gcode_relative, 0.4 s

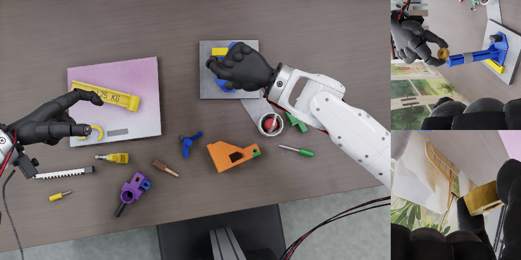R 556 -40 244, 2 60 -80, -81 -46 -36, 26, tips 11 -123 195, 13 -164 191, -3 -123 118, 10 -123 107, 23 -120 99. L 450 239 387, -28 -96 -6, 66 -15 -74, 74, tips -50 97 200, -42 187 201, -27 122 116, -12 121 111, 6 120 104. Camera 347 50 1167, 8 -1 -100, -16 -99 0

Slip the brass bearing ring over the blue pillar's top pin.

T1 G91 G1 X15.8 Y-21.9 Z18.4 A7.8 B9.8 C-9.7 S0.0
T2 G91 G1 X0.0 Y0.0 Z0.0 A0.0 B0.0 C0.0 S74.8
